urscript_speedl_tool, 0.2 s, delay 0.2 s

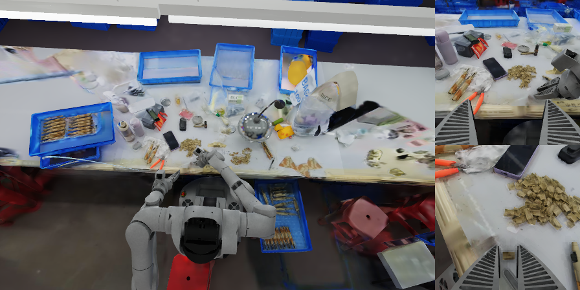R -124 1590 689, -41 86 29, 57 0 82, 30. L -273 1380 528, 6 64 76, 100 -3 -5, 118. Camera 1609, 2 89 46, 100 -2 0

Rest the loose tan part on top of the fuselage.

speedl(in_tool([-0.006, -0.007, 0.002, 0.01, -0.01, 0.01]), a=5) # right
rq_move(212) # right
speedl(in_tool([0.000, 0.000, 0.000, 0.00, 0.00, 0.00]), a=5) # left
rq_move(4) # left
